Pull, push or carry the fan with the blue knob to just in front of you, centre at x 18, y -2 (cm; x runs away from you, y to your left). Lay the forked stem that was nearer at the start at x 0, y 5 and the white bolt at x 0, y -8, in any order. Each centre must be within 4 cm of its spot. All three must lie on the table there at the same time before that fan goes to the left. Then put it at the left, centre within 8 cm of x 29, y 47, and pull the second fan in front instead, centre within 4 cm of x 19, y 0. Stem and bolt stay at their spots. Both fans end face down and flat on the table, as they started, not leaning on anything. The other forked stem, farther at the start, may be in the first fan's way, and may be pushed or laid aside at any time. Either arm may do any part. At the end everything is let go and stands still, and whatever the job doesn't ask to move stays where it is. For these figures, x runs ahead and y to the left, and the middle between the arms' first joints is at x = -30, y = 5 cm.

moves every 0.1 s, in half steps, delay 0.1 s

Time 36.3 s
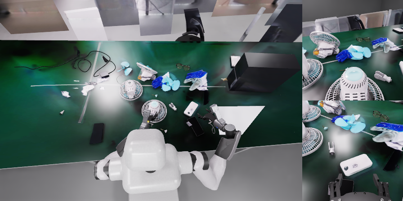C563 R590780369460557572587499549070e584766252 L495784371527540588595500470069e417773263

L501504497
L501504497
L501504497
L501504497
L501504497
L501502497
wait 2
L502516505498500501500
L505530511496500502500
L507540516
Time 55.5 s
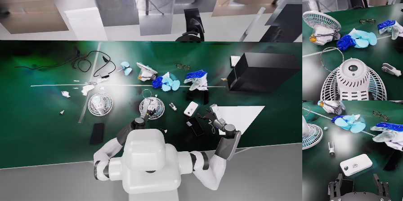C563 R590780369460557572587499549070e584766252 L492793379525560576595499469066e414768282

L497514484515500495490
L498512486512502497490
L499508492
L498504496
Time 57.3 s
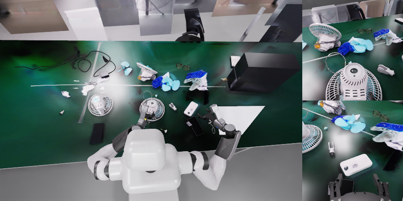C563 R590780369460557572587499549070e584766252 L489781371526552581595501468069e409768276

L502428495e535516504
L505448498
L504478498
L503490501
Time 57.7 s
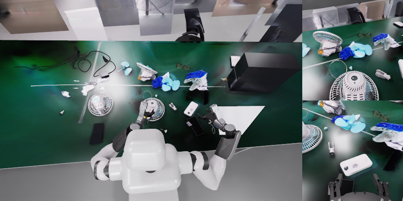C563 R590780369460557572587499549070e584766252 L489770371527552581595501469069e412769276

hold
L504502498
L504504498
L504504498
L503504497
L503504497
L504504498
L502506499
L502506499
L502506499
L504506498
L504506498
L502504499
L502504499
L502504499
L502504499
L502504499
hold
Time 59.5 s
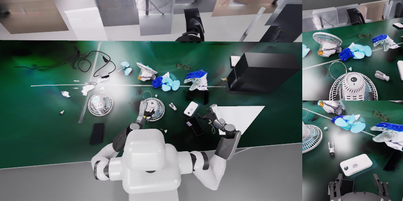C563 R590780369460557572587499549070e584766252 L489769371527552581595500468069e413769277

hold
hold
hold
hold
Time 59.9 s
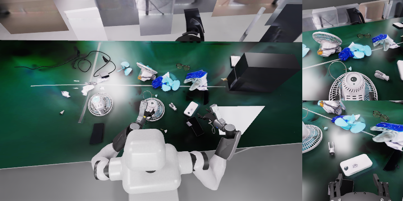C563 R590780369460557572587499549070e584766252 L489769371527552581595500468069e413769277

done
